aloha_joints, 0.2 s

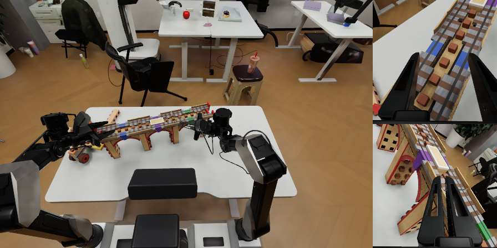R joints 19 111 -56 -46 54 -41, 375 -61 227, 28 96 -5, 80 -20 56, 5. L joints 9 91 -57 -1 -49 30, 363 252 234, 65 -69 -32, -74 -67 -6, 53. Camera -86 -54 804, 62 -4 -78, -4 -100 1
[0.161, 1.587, -0.994, -0.009, -0.861, 0.531, 0.56, 0.327, 1.941, -0.973, -0.811, 0.937, -0.722, 0.05]

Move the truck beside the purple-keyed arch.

[0.281, 1.523, -0.898, -0.057, -0.897, 0.528, 0.57, 0.327, 1.941, -0.973, -0.811, 0.937, -0.722, 0.05]
